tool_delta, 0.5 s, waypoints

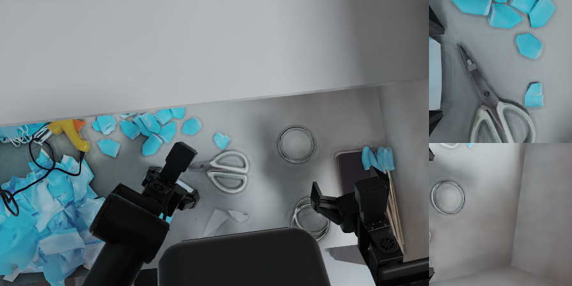R 248 1044 127, -19 60 78, 96 -4 26, 107. L -86 1189 122, 19 92 33, 85 1 -53, 85. Camera 1208, 0 98 18, 100 0 0

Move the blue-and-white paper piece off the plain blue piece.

L496505514505499484510
